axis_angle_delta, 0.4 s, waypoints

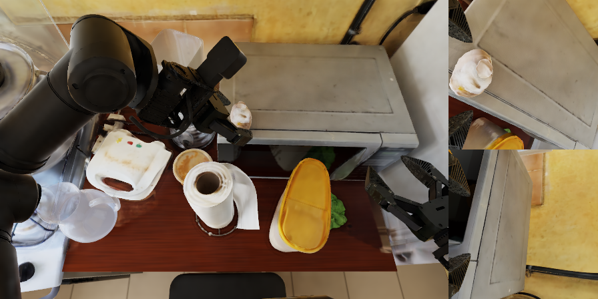R 372 -322 326, 92 28 -28, 28 -96 -2, 78. L 487 -26 310, 31 -56 -77, -87 -49 0, 89. Camera 163 17 816, 44 0 -90, -1 -100 0

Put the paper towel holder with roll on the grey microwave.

right position: -1.4 0.0 -0.2; rotation: -0.40 0.60 0.70 4.8; gripper: 0.8
left position: -4.4 4.9 6.1; rotation: -0.75 -0.63 -0.19 1.7; gripper: 5.0
